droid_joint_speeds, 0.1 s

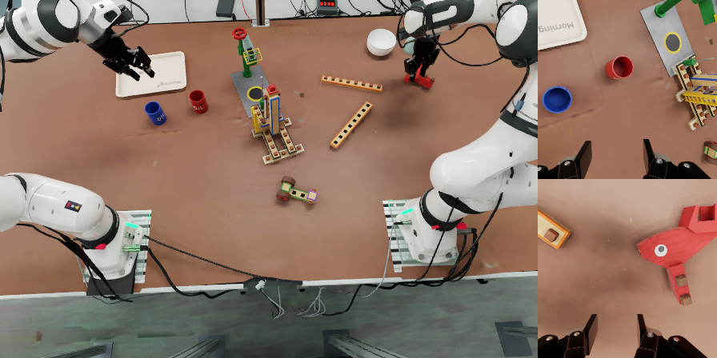R joints -13 21 10 -114 -16 120 -16, 532 -597 114, -24 -15 -96, 39 -92 5, 45. L joints -18 -20 7 -140 -21 121 10, 423 369 300, 1 -36 -93, -17 -92 36, 57. Camera -257 11 1030, 39 -1 -92, -5 -100 -1

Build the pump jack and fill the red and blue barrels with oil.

[-0.04, 0.20, -0.03, 0.33, -0.20, -0.17, -0.49, 0.50, 0.00, 0.02, 0.00, 0.03, 0.01, 0.00, 0.00, 0.36]
